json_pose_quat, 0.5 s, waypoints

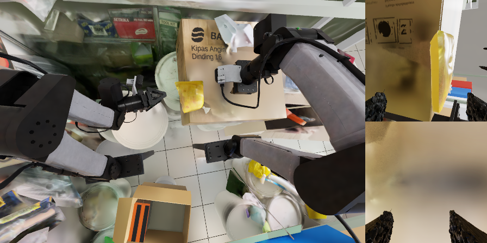R 238 -256 98, 11 3 -99, 99 -13 11, 52. L 252 22 24, 22 -91 -35, -6 -37 93, 74. Camera 57 1 564, 15 -10 -98, -15 -99 7
{"right": {"position": [0.238, -0.256, 0.098], "rotation": [0.027, 0.750, 0.659, 0.050], "gripper": 0.052}, "left": {"position": [0.252, 0.022, 0.024], "rotation": [0.562, 0.819, 0.038, 0.109], "gripper": 0.074}}

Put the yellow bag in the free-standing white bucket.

{"right": {"position": [0.239, -0.256, 0.097]}, "left": {"position": [0.232, -0.016, 0.019], "rotation": [0.617, 0.780, 0.010, 0.106], "gripper": 0.075}}
